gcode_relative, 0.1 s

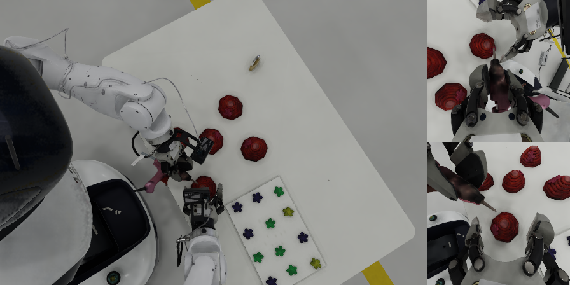R 318 -98 69, 41 76 -50, 88 -47 0, 95. L 285 -37 118, -3 -65 -76, -73 -50 47, 37. Camera 306 -177 1107, 10 17 -98, 86 -52 0

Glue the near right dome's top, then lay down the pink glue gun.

T1 G91 G1 X0.7 Y2.1 Z-10.2 A0.0 B0.0 C0.0 S96.2
T2 G91 G1 X0.8 Y-2.5 Z-6.5 A0.0 B0.0 C0.0 S14.1
